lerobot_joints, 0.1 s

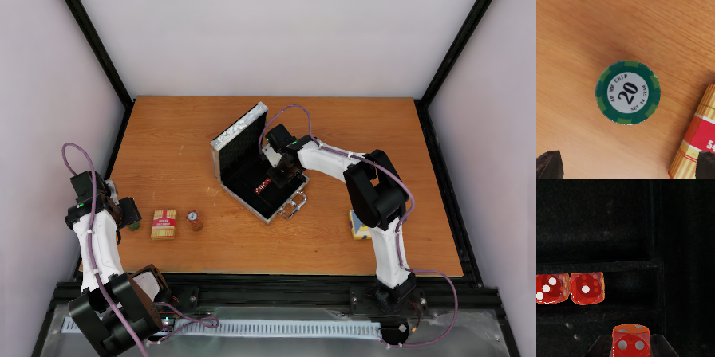R joints 38 121 87 -37 -2 -9, 374 -16 46, 25 22 -94, 72 -70 3, 14. L joints 32 56 39 -49 1 2, 194 419 117, 36 19 -91, 48 -88 1, 58. Camera -175 4 934, 52 1 -85, 1 -100 -1
{"right_j1.pos": 38.0, "right_j2.pos": 120.7, "right_j3.pos": 87.0, "right_j4.pos": -36.7, "right_j5.pos": -1.6, "right_j6.pos": -8.7, "right_grip.pos": 16, "left_j1.pos": 31.9, "left_j2.pos": 56.2, "left_j3.pos": 39.3, "left_j4.pos": -48.7, "left_j5.pos": 1.1, "left_j6.pos": 2.5, "left_grip.pos": 66}

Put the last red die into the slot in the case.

{"right_j1.pos": 37.4, "right_j2.pos": 121.9, "right_j3.pos": 89.6, "right_j4.pos": -34.2, "right_j5.pos": -4.9, "right_j6.pos": -11.3, "right_grip.pos": 0, "left_j1.pos": 31.9, "left_j2.pos": 56.2, "left_j3.pos": 39.3, "left_j4.pos": -48.7, "left_j5.pos": 1.1, "left_j6.pos": 2.5, "left_grip.pos": 66}
